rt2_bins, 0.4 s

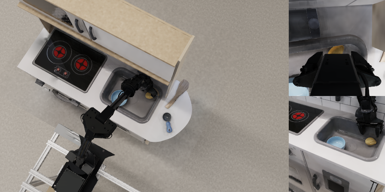R 381 -78 57, 5 -25 -97, -8 -97 24, 54. Camera 143 -195 1261, 17 10 -98, 50 -86 0

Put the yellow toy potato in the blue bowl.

0 128 130 107 128 128 128 8
